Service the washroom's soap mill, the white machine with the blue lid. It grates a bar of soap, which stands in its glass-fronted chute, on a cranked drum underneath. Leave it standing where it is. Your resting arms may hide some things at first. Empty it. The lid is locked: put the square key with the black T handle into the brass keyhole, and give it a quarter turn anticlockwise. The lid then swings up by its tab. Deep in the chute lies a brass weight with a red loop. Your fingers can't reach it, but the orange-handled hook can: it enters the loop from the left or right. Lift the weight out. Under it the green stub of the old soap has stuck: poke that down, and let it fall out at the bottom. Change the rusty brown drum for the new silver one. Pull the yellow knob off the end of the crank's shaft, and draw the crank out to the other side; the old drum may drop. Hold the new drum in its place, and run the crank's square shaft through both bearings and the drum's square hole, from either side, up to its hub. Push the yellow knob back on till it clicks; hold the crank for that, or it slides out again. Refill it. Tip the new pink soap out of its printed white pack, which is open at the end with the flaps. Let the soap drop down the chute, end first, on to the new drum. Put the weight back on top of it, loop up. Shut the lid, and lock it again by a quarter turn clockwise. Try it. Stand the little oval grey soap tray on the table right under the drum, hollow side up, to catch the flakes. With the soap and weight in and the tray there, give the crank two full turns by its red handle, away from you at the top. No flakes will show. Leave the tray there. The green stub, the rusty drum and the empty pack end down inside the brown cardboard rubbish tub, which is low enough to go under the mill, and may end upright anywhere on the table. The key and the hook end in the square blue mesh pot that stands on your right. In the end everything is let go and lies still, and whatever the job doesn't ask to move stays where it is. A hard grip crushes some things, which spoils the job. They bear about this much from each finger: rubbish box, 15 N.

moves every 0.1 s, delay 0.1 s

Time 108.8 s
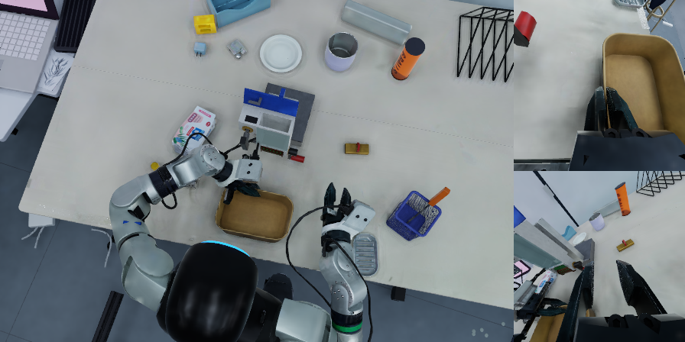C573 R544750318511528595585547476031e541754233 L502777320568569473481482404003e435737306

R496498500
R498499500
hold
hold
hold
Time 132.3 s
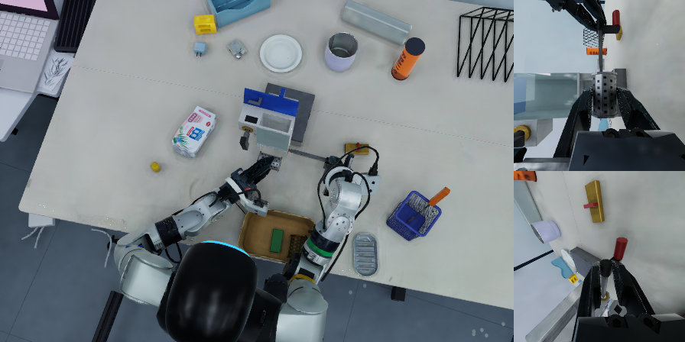C573 R543766337499576565478563426016e525755272 L509764337578505563498600495031e434755285

L500500505
L501500509
L501500511
L501501511
L502501513
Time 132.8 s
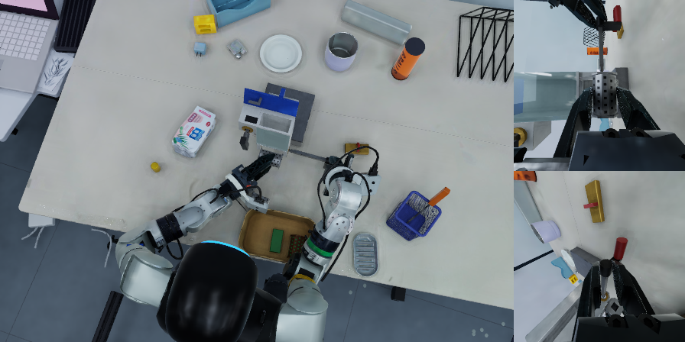C573 R543766337499576565478563426016e525755272 L510764339578504563498600496031e435755287

L502501516
L501500512
L500501507
L500500507
L501499509
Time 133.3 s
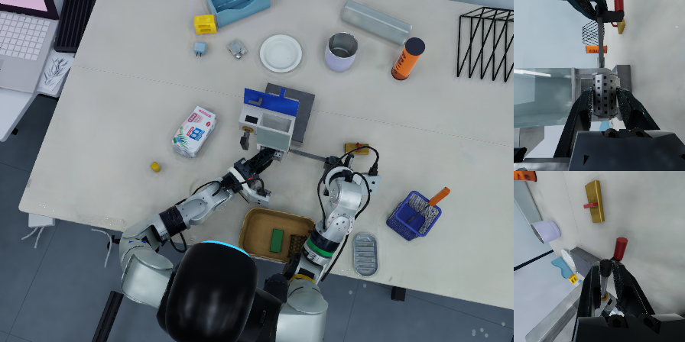C573 R543766337499576565478563426016e525755272 L511765343578505563497600495031e437754290

L501499511
L501500509
L500500506
L499499504
L499499503
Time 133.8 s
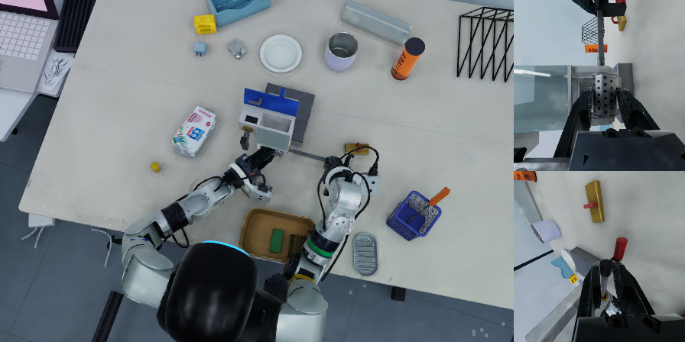C573 R543766337499576565478563426016e525755272 L512765346578505563497600495031e439754291

L499498503
L499498503
L499499503
L499500502
hold
hold
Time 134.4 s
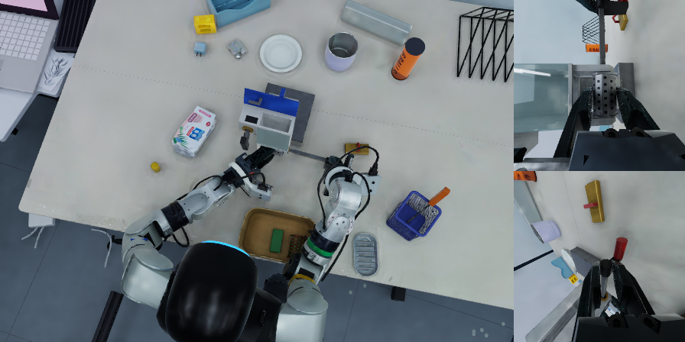C573 R543766337499576565478563426016e525755272 L512765346578505563498600495031e439754291

hold
R498499500
R496500501
R494499502
R494499502
R494498502
R494498502
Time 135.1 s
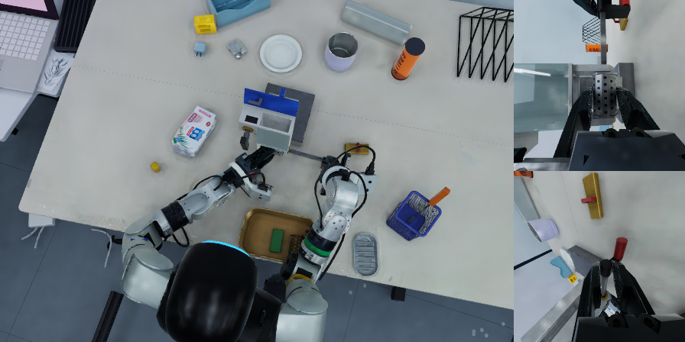C573 R542767337498577564478562425016e523755272 L512765346578505563498600495031e439754291

R496498502
R497498502
hold
hold
hold
hold
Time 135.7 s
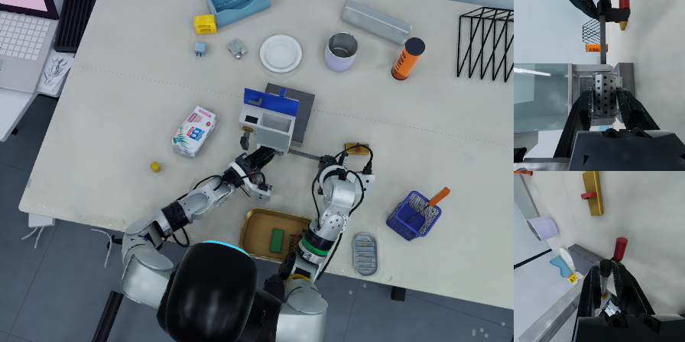C573 R540767338499577564478563425016e522755272 L512765346578505563498600495031e439754291

hold
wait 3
R495500502
R491500503
R490500503
R493500502
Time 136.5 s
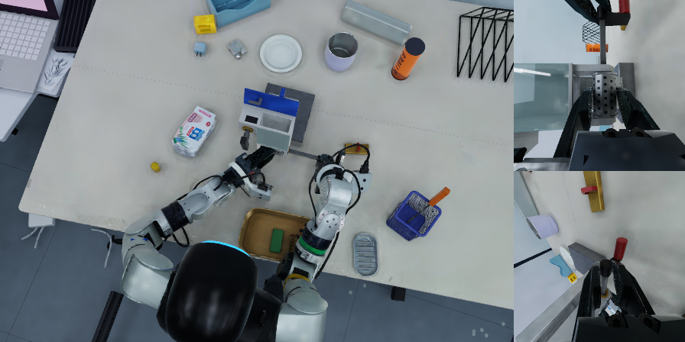C573 R538766338499576565478563425016e521755273 L512764346578505563498600495031e439754291

R494500501
R493500502
R494500502e497500500 Le500500500
R493500502
R496500501e501501499 Le500500500
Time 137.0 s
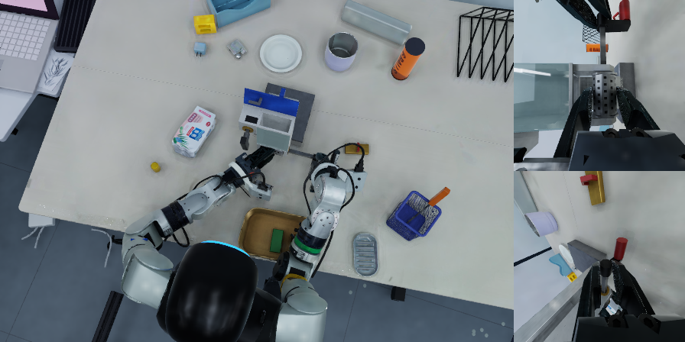C573 R536766339499576565479563425016e520755273 L512764346578505563498600495031e439754291

R495501501
R494501501
R496501501
R498501500
hold
